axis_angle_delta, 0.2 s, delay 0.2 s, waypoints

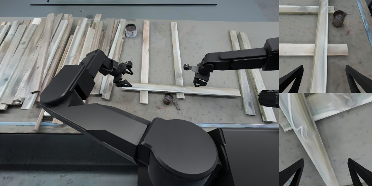R 419 -58 97, 4 -6 -100, 94 -34 6, 79. L 396 335 133, -2 -71 -70, -100 3 1, 80. Camera -3 277 752, 45 1 -89, 1 -100 -1

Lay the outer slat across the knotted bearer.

right position: 1.6 -5.1 0.1; rotation: 0.29 -0.37 -0.88 5.3; gripper: 8.1
left position: -0.5 3.6 1.9; rotation: -0.32 -0.68 -0.66 1.9; gripper: 8.1
